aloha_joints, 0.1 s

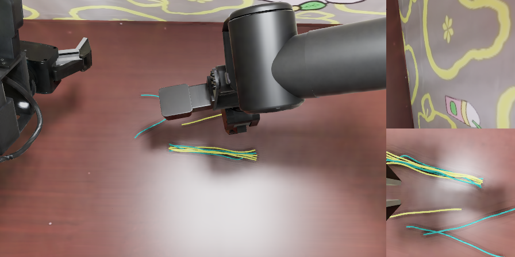R joints -94 -21 121 -105 -56 56 21, 372 -71 69, -1 1 -100, 98 18 0, 18. L joints -1 13 5 -142 26 83 8, 462 223 218, 81 -12 -58, -15 -99 0, 107. Camera 135 3 842, 27 0 -96, 2 -100 1
[-0.023, 0.229, 0.085, -2.479, 0.455, 1.455, 0.147, 1.00, -1.648, -0.368, 2.113, -1.840, -0.979, 0.983, 0.373, 0.17]

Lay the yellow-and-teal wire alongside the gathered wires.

[-0.023, 0.229, 0.085, -2.479, 0.455, 1.455, 0.147, 1.00, -1.685, -0.377, 2.143, -1.853, -0.950, 0.956, 0.398, 0.17]
